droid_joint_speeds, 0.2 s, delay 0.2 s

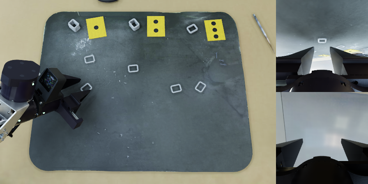R joints 22 2 0 3 32 -8, 233 -359 174, 98 -19 2, 19 97 -12, 88. L joints -35 82 23 18 10 9, 257 127 31, 50 -57 -65, 76 66 1, 34. Camera -7 -5 706, 35 0 -94, -1 -100 -1

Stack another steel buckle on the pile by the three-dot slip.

[0.00, 0.00, 0.00, 0.00, 0.00, 0.00, 0.00, 0.05, -0.09, -0.11, 0.01, 0.03, 0.03, 0.60]
